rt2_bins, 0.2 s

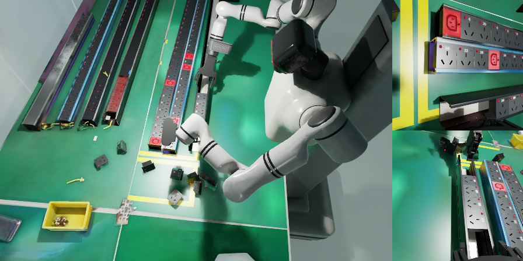R 319 -261 85, 18 57 -80, 98 0 22, 62. L 325 -1 88, 0 -52 -85, -1 -85 52, 0. Camera 262 546 1014, 6 -51 -86, -99 -11 0

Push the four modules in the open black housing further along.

0 129 128 127 129 138 126 0 129 122 117 128 127 127 255
